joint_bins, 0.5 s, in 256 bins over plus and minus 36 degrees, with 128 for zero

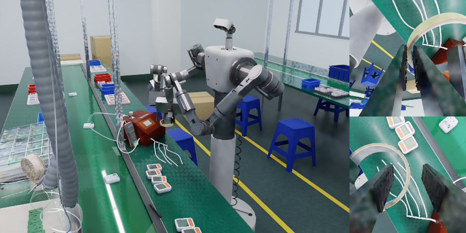R joints 153 -84 -126 -106 58 115 10, 398 -74 256, 24 39 -89, 85 -52 0, 36. L joints -126 -110 145 -102 -48 116 -145, 335 -28 256, -23 -36 -90, 84 -54 0, 7. Camera 952 1674 949, -33 -88 -34, -94 35 0

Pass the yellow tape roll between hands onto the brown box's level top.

128 127 128 129 126 130 128 0 128 128 128 128 128 128 128 0
